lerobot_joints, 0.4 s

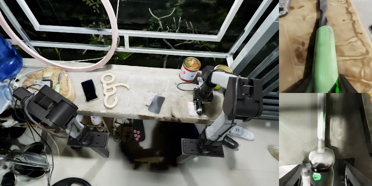R joints -2 98 53 -47 0 1, 268 -311 21, -2 -1 -100, -5 -100 1, 52. L joints 65 80 37 -18 37 46, 216 523 82, 71 10 -70, 15 -99 2, 30. Camera -182 16 845, 50 3 -86, 7 -100 0
{"right_j1.pos": -2.2, "right_j2.pos": 97.7, "right_j3.pos": 53.4, "right_j4.pos": -46.7, "right_j5.pos": 0.2, "right_j6.pos": 0.5, "right_grip.pos": 53, "left_j1.pos": 64.9, "left_j2.pos": 79.9, "left_j3.pos": 36.7, "left_j4.pos": -17.8, "left_j5.pos": 36.7, "left_j6.pos": 45.9, "left_grip.pos": 30}

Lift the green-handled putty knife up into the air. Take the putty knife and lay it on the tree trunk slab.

{"right_j1.pos": -2.1, "right_j2.pos": 98.0, "right_j3.pos": 53.7, "right_j4.pos": -46.8, "right_j5.pos": 0.2, "right_j6.pos": 0.5, "right_grip.pos": 14, "left_j1.pos": 65.1, "left_j2.pos": 80.2, "left_j3.pos": 36.2, "left_j4.pos": -17.8, "left_j5.pos": 36.6, "left_j6.pos": 46.1, "left_grip.pos": 48}
